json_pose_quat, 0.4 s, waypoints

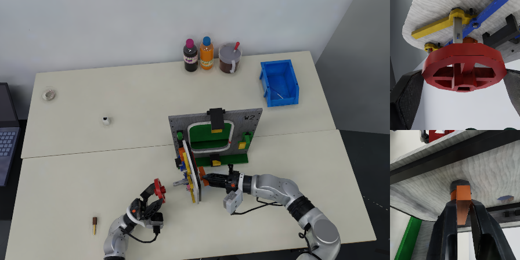R 325 -15 184, 27 94 -20, 39 8 92, 11. L 304 131 161, 48 -74 47, 80 15 -58, 74. Camera 79 22 1017, 44 -2 -90, -8 -100 -2
{"right": {"position": [0.325, -0.015, 0.184], "rotation": [0.027, -0.241, -0.736, -0.632], "gripper": 0.011}, "left": {"position": [0.304, 0.131, 0.161], "rotation": [0.562, 0.073, 0.510, -0.647], "gripper": 0.074}}

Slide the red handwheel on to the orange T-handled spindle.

{"right": {"gripper": 0.000}, "left": {"position": [0.312, 0.117, 0.171], "rotation": [0.583, 0.138, 0.502, -0.624], "gripper": 0.061}}
